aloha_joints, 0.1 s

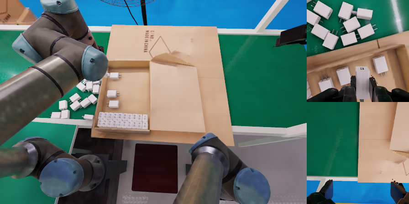R joints 45 -128 110 -96 -70 -40, 378 -362 427, 51 -1 -86, 0 100 -1, 87. L joints 66 -98 117 -109 -90 81, 428 257 187, 0 0 -100, 97 -25 0, 22. Camera 70 -8 750, 36 4 -93, 5 -100 -2
[1.146, -1.708, 2.045, -1.910, -1.576, 1.413, 0.25, 0.787, -2.226, 1.921, -1.681, -1.216, -0.705, 0.99]

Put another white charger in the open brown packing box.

[1.131, -1.638, 2.123, -2.058, -1.577, 1.251, 0.00, 0.787, -2.226, 1.921, -1.681, -1.216, -0.705, 1.00]
